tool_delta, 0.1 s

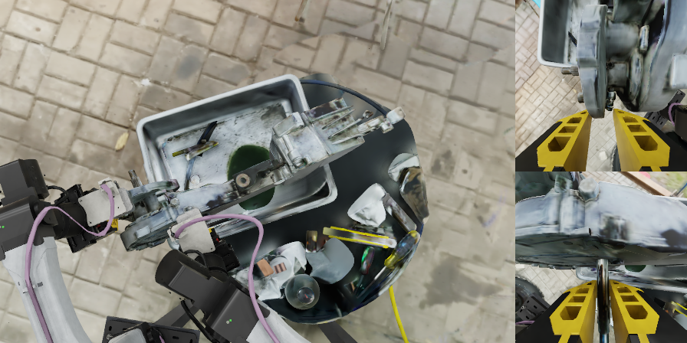R -108 971 16, -26 80 54, 90 0 43, 16. L -276 952 61, 37 91 16, 42 -1 -91, 28. Camera 1193, 0 99 14, 100 0 0

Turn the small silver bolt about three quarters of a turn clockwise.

R493500503501496499484 L498508503495499498499
